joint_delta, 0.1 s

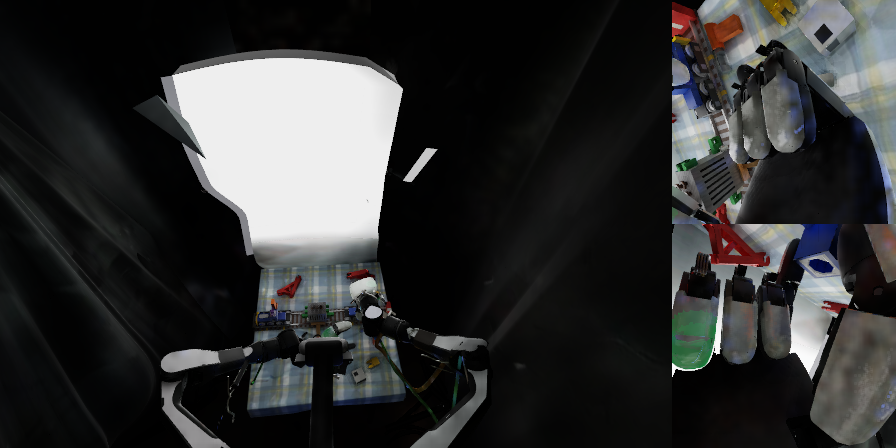R joints -21 -72 65 -79 -41 21, 497 -117 57, -2 50 -86, -100 -1 2, 29, tips 53 105 65, 60 52 70, 27 85 -6, 44 78 -15, 57 75 -29. L joints 22 -76 53 1 42 -112, 375 -73 102, 79 -59 -14, -25 -11 -96, 89, tips 32 -132 74, 37 -16 84, 19 -77 4, 34 -75 -9, 48 -74 -22. Camera -47 -45 1183, 64 0 -77, -3 -100 -3

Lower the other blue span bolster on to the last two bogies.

R499500500498500502515t500500500 L500500500500500500506t500501500i500499500
